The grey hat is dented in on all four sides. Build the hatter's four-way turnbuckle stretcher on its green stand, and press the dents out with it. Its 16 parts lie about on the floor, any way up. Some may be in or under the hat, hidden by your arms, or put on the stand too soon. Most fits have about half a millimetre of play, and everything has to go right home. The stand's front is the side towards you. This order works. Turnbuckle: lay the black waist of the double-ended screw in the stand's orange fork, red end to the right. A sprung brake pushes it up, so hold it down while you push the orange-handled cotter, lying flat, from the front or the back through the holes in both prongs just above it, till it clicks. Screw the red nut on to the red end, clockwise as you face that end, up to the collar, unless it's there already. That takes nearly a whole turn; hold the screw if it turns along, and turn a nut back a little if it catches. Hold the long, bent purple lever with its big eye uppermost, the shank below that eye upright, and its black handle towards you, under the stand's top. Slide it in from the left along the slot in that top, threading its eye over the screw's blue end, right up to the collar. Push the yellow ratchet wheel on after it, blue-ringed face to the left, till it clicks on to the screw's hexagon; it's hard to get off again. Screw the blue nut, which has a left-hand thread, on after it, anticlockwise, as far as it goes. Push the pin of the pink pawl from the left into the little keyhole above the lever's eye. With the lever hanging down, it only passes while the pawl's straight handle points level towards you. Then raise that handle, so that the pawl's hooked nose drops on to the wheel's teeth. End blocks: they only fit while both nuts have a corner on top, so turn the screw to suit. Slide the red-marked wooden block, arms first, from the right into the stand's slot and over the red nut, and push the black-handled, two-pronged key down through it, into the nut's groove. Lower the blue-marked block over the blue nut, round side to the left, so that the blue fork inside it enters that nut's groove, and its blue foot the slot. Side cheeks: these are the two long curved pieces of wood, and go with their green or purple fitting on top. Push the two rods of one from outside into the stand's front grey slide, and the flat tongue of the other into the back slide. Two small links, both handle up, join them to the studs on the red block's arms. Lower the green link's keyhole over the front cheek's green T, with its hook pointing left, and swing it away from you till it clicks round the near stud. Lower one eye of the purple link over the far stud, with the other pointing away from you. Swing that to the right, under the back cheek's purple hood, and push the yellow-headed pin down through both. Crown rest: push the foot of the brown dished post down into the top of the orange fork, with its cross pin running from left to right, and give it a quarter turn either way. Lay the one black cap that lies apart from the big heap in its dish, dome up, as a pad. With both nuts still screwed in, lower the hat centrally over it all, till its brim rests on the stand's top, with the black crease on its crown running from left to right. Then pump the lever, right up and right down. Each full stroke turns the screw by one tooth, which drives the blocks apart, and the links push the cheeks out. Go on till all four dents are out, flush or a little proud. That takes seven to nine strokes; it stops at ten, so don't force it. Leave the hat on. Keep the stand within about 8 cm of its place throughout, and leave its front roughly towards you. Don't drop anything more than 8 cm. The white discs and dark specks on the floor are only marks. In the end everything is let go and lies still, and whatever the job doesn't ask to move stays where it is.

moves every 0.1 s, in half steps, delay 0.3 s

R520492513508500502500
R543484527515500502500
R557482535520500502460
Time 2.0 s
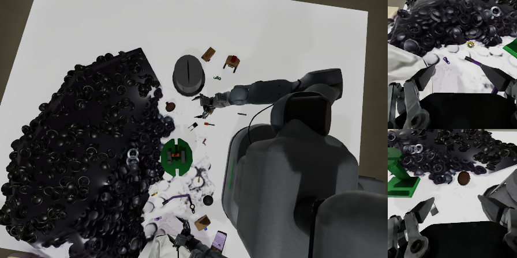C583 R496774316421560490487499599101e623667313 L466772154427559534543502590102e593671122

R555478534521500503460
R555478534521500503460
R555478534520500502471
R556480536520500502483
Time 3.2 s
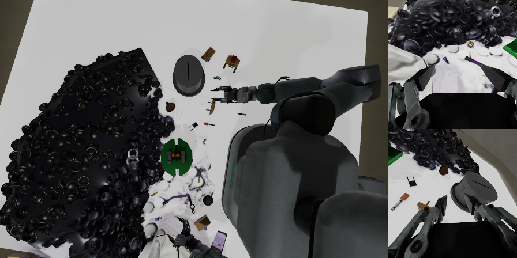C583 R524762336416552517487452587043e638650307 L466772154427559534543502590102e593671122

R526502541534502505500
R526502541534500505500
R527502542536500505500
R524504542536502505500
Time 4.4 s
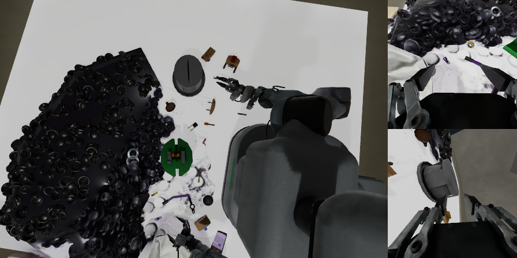C583 R531763358411513544497403523043e627671297 L466772154427559534543502590102e593671122

R484520508514502500500
R485516507509502499500
R485508507
R485506507504500500500
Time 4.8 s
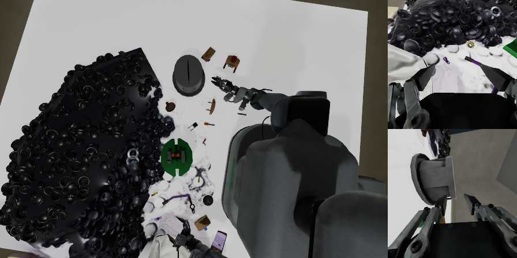C583 R525767360411503546500400506043e615682297 L466772154427559534543502590102e593671122

R487504506
R489504505504500502500
R489504505506500501500
R489506505
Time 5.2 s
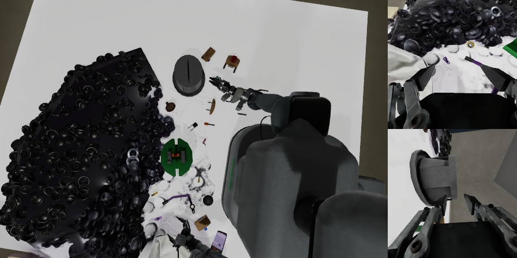C583 R522769361412502547499400503043e611685297 L466772154427559534543502590102e593671122

R494504502
hold
hold
hold
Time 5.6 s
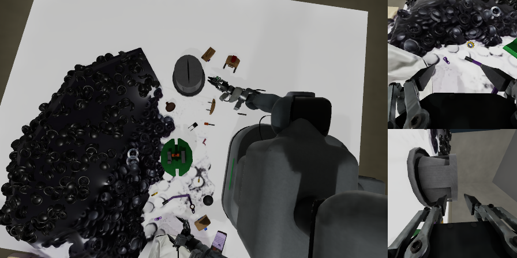C583 R520770362412500547500400500043e608686298 L466772154427559534543502590102e593671122

R484500508500498500488
R472500515500496500488
R475500513501496502492
R480502510
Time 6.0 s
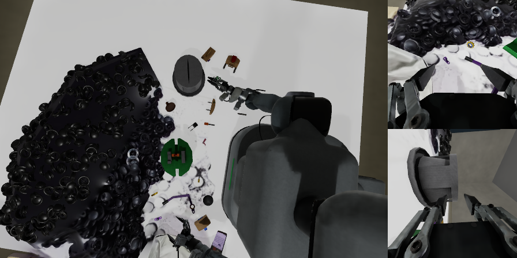C583 R519770362412500547500400500041e607687298 L466772154427559534543502590102e593671122

R482504509
R481502512
R485500510
R492502505
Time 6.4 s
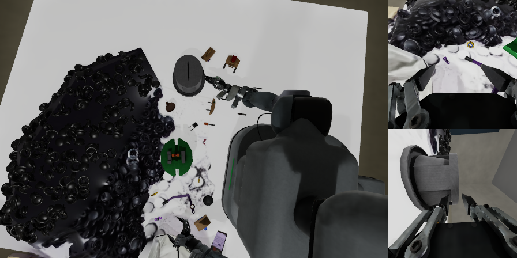C583 R515770364411499545501400500032e604688300 L466772154427559534543502590102e593671122

R492500505
R490500506
R488500507
R488502507
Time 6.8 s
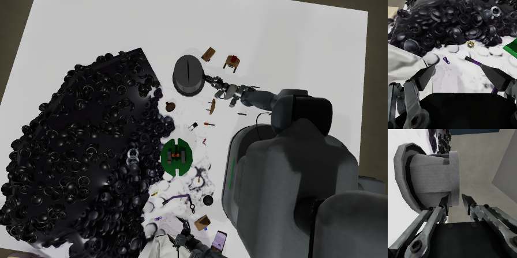C583 R512770366411499545501400500032e602688301 L466772154427559534543502590102e593671122

R493502507
R496502505499500498468
R499500503499500498468
R500500500500500500479
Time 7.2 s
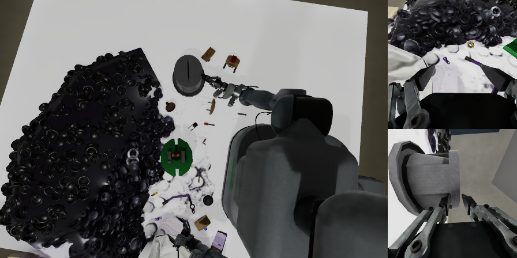C583 R510770367411499545501400499032e601689302 L466772154427559534543502590102e593671122

R501500502500500500479
R501500502500500500479
hold
hold
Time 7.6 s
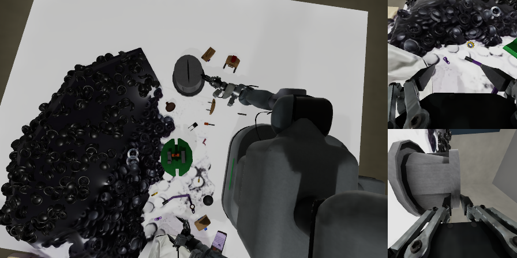C583 R509770367411499545500400500021e602688302 L466772154427559534543502590102e593671122

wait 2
R500468500
R500434500
R500396500
R493376497
R509388504500504504490
R525406513500510504490
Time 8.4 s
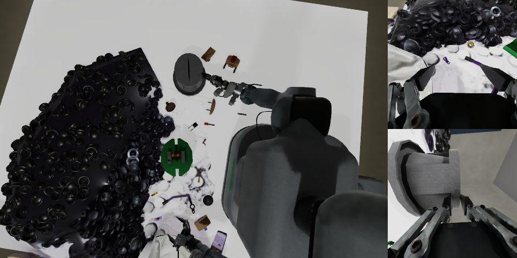C583 R510763367411501545499400500021e610683302 L466772154427559534543502590102e593671122

R544444522501518502490
R555466527501522502490
R560480528500522500490
R563480531500522500490
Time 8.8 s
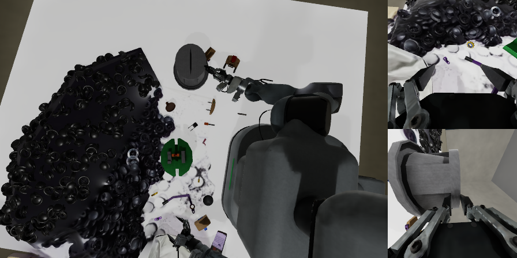C583 R514744370414500550500400500021e625672301 L466772154427559534543502590102e593671122

R563480531500522500490
R563484531500522500490
R564490533500524500490
R564496533500524500490
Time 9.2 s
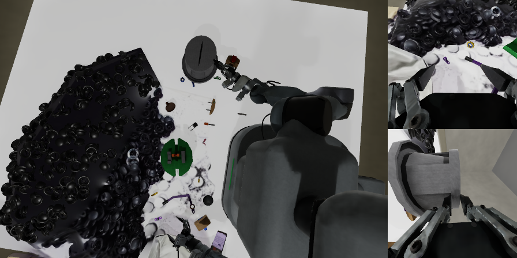C583 R527740376423500563500400500021e630668295 L466772154427559534543502590102e593671122

R564500530501524502490
R565504532501524502490e503498493
R566508534500524500490e501498502
R561508530502520499490
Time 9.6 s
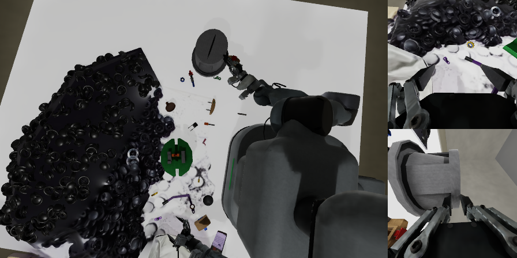C583 R540739382434500575500400500021e632667290 L466772154427559534543502590102e593671122

R564508530502522499490
R566508534500524500490
R565506535500524500490e497504502
R566508534500524500490e497502507
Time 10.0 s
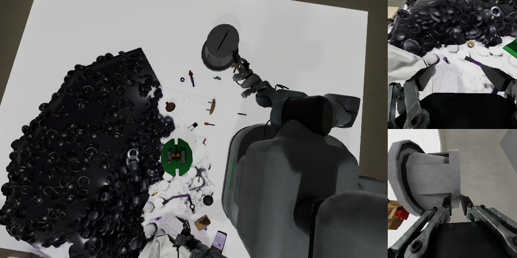C583 R553741389448500585500400500021e632667289 L466772154427559534543502590102e593671122

R560506531502522499490
R563508531502522499490
R565506532501524502490
R568506533500524500490e492508510
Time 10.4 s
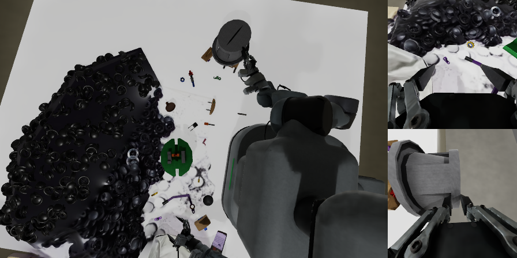C583 R567743396463500593500400500021e632669287 L466772154427559534543502590102e593671122

R564512530502524499490e489508516
R558514532502520499490
R559526529500520500490
R563526531502522499490
